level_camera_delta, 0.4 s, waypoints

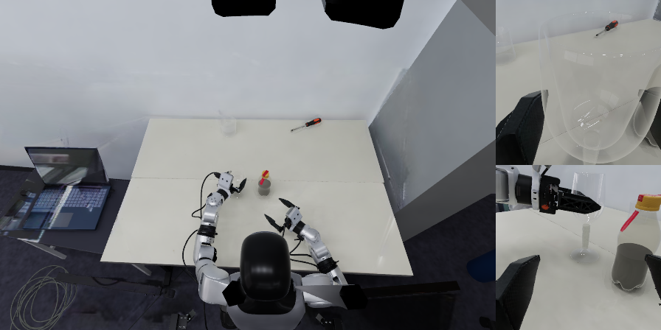R 86 923 438, -75 -1 66, 66 -4 75, 81. L -59 918 580, 51 18 84, 86 -1 -52, 68. Camera 1043, -1 82 57, 100 2 0

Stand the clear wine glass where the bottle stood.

R501500501500501500501 L501506499498501499513
